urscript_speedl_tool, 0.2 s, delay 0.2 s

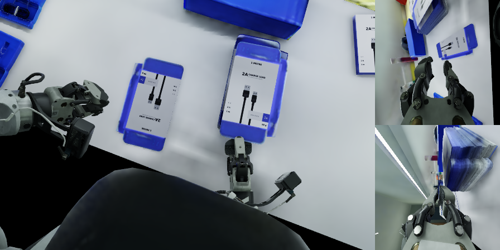R 113 934 108, 0 2 100, 1 100 -2, 2. L -180 852 179, 76 60 24, -36 70 -62, 25. Camera 1037, 0 99 15, 100 0 0

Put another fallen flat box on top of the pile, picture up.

speedl(in_tool([0.002, 0.002, 0.001, 0.00, 0.00, 0.00]), a=5) # right
rq_move(255) # right
speedl(in_tool([0.000, 0.000, 0.000, 0.00, 0.00, 0.00]), a=5) # left
rq_move(200) # left
